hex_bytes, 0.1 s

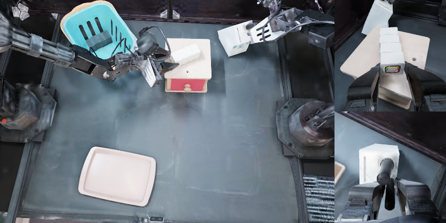R 296 699 547, -22 84 49, 90 -1 43, 13. L 23 697 447, 87 34 36, 39 -1 -92, 35. Camera 827, 1 93 36, 100 -1 0

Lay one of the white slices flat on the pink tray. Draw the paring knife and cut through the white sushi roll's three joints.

800800800800800800D6F800800800800800800FFF
